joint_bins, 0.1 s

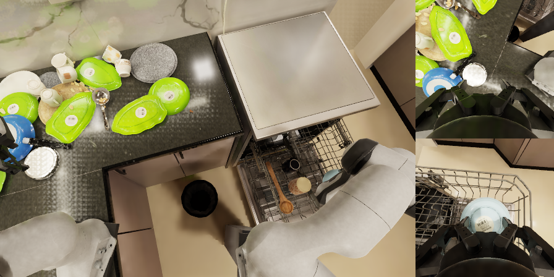R joints -41 76 -17 -108 -19 205 -3, 314 -778 -227, 16 -35 -92, -91 -42 0, 83. L joints 28 -30 16 -168 11 139 37, 244 518 185, 1 0 -100, -75 -66 -1, 85. Camera 100 -106 901, 33 2 -94, 7 -100 0

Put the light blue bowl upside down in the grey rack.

128 128 129 127 128 128 127 210 128 128 128 128 128 128 128 255
